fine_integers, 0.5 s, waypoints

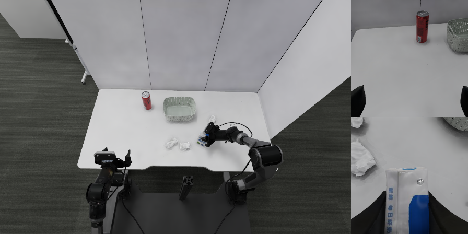R 287 -139 83, 29 54 -79, 88 -48 -1, 34. L 109 301 261, 88 -2 -48, -4 -100 -4, 100. Camera -167 36 1069, 51 0 -86, 4 -100 2
28671,-13927,8339,-23218,-13730,-7819,3354,10920,30105,26118,-26907,924,-15936,10000

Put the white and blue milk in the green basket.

28490,-13847,8570,-23216,-13732,-7822,2786,10922,30104,26119,-26907,924,-15938,10000
